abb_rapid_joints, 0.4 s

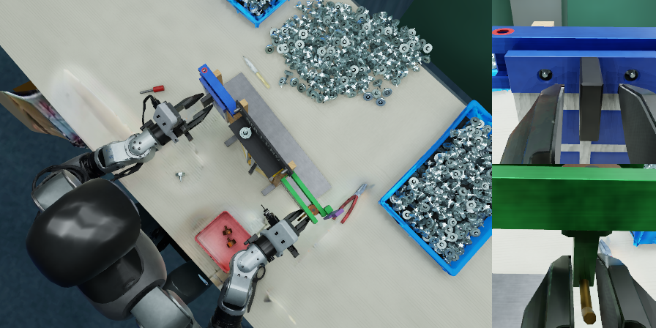R joints -6 -34 4 -39 43 29 -33, 318 -198 145, 97 -10 -20, -10 -99 -1, 10. L joints -8 29 -10 -40 -27 23 22, 326 130 168, 99 -12 -1, -12 -99 -1, 27. Camera 201 -133 1013, 11 12 -99, 72 -69 0
T_ROB_R: MoveAbsJ [-6.3,-34.4,4.3,-39.1,43.3,29.1,-33.2], vmax, fine, tool0;
T_ROB_R: g_MoveTo 10.5;
T_ROB_L: MoveAbsJ [-8.1,29.4,-10.3,-39.6,-27.4,23.4,21.9], vmax, fine, tool0;
T_ROB_L: g_MoveTo 27.1;

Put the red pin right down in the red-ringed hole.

T_ROB_R: MoveAbsJ [-5.4,-35.2,1.8,-38.9,43.7,27.4,-31.6], vmax, fine, tool0;
T_ROB_R: g_MoveTo 0.0;
T_ROB_L: MoveAbsJ [6.6,37.4,0.2,-50.6,-36.7,26.7,18.5], vmax, fine, tool0;
T_ROB_L: g_MoveTo 36.4;
